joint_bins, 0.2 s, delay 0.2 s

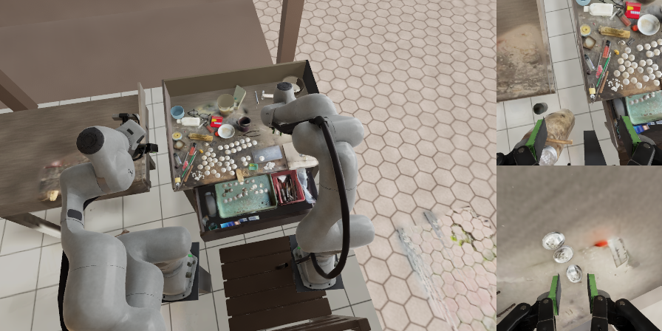R joints 3 38 5 -103 -4 140 35, 643 -220 19, -1 0 -100, -41 -91 1, 36. L joints 5 -63 7 -161 2 125 9, 344 360 384, 46 0 -89, 0 -100 0, 88. Camera -196 -5 1238, 47 -3 -88, -7 -100 0

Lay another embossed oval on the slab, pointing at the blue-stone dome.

128 128 128 128 128 128 128 103 128 128 128 128 128 128 128 255
